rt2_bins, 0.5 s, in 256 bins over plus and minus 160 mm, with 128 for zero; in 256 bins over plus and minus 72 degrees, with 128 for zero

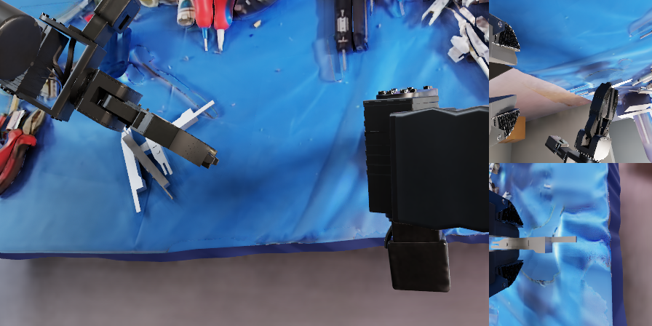R 490 -100 31, 50 3 -86, -5 100 0, 14. L 433 149 81, -34 -83 -45, -34 -34 88, 38. Camera 157 -195 708, 36 40 -84, 16 -92 -36

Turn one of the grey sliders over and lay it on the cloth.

0 128 128 128 128 128 128 255 158 187 105 172 87 62 136
